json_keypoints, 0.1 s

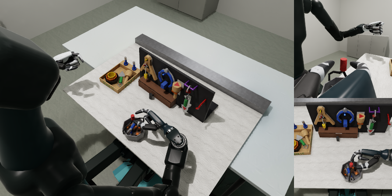R 382 -26 160, -55 83 2, 83 55 4, 34, tips -6 65 201, 0 115 198, -12 80 139, -35 88 135, -57 99 133. L 376 350 257, 15 -99 -1, 98 14 16, 33, tips -16 79 183, -7 166 173, 5 111 123, 28 117 119, 51 127 115. Camera 28 -422 942, 47 43 -77, 67 -74 0
{"right": {"points": [448.7, -125.6, 157.2, 360.0, -40.5, 158.9, 404.9, -10.8, 160.8], "thumb": [-5.8, 65.0, 200.8], "index": [0.4, 115.1, 197.9], "middle": [-12.1, 80.2, 138.6], "ring": [-34.9, 88.4, 134.7], "little": [-57.3, 99.3, 133.3]}, "left": {"points": [358.5, 468.6, 258.2, 402.2, 353.8, 261.0, 350.0, 346.1, 252.4], "thumb": [-16.1, 79.4, 183.1], "index": [-7.1, 165.8, 173.0], "middle": [4.9, 110.8, 123.1], "ring": [28.0, 117.2, 118.8], "little": [51.2, 127.4, 115.0]}}

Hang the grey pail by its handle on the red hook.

{"right": {"points": [443.3, -119.3, 149.9, 351.8, -36.1, 152.1, 401.8, -2.9, 154.0], "thumb": [-5.8, 65.2, 200.8], "index": [0.3, 114.5, 197.7]}, "left": {"points": [358.6, 468.8, 258.2, 405.5, 354.4, 261.5, 347.0, 345.8, 251.9], "thumb": [-16.1, 79.7, 183.2], "index": [-7.1, 165.6, 173.0]}}
